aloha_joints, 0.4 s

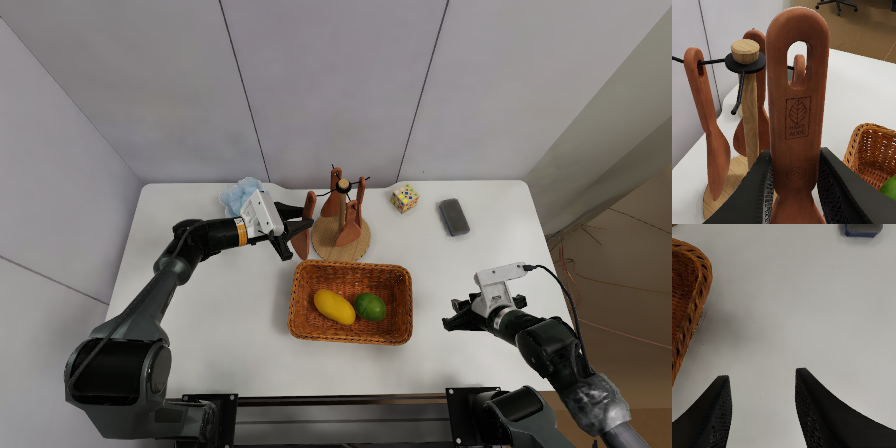R joints 15 49 -30 -3 45 4, 201 -247 200, 49 14 -86, 26 -96 0, 35. L joints -6 94 -58 92 -58 -66, 372 84 262, 38 -86 -35, -91 -42 5, 25. Camera 20 33 915, 46 -2 -89, -3 -100 1
[-0.107, 1.648, -1.004, 1.602, -1.010, -1.148, 0.25, 0.264, 0.852, -0.524, -0.052, 0.785, 0.064, 0.35]

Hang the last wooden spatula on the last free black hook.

[-0.096, 1.714, -1.018, 1.539, -1.045, -1.061, 0.00, 0.264, 0.852, -0.524, -0.052, 0.785, 0.064, 0.35]
